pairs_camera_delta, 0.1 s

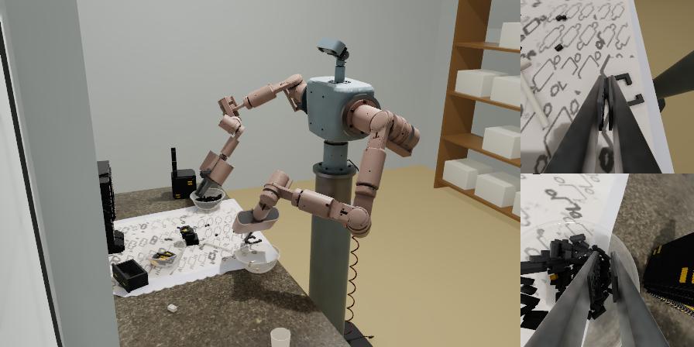R -266 88 2084, -55 84 4, -64 -45 62, 13. L -48 225 1767, -23 45 86, 94 -12 31, 3. Camera 855, 0 -94 -34

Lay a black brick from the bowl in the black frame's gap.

R: position x=-1 y=+2 z=+1 rotation rx=+0.0 ry=+0.0 rz=-0.1 grip=-1 | L: position x=+0 y=+2 z=+1 rotation rx=-0.1 ry=+0.0 rz=+0.0 grip=-1
